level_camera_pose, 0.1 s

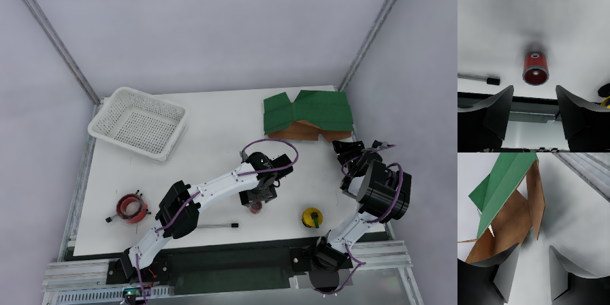R 444 902 523, 9 26 96, 61 74 -26, 45. L 97 886 288, -3 99 15, 97 -1 24, 67. Camera 959, 0 88 48, 100 0 0
R611725381509526596561574474045 L524721322497599515597499524067

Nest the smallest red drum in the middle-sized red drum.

R611725381509526596561575474045 L525724322496599517597500525065
